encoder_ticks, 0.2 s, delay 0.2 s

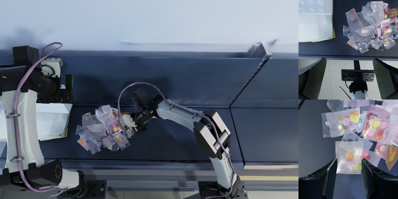R joints 48 124 96 -41 -38 -71, 269 101 62, -26 62 -74, 83 53 15, 45. L joints 12 85 110 -86 5 11, 274 363 312, 47 2 -88, 1 -100 -2, 87. Camera -83 35 898, 53 -1 -85, 1 -100 2
2591,3464,3143,1586,1618,1241,45,2186,3019,3295,1064,2102,2171,87

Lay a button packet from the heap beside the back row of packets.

2525,3281,2936,1716,1683,1444,41,2186,3019,3295,1064,2102,2171,87
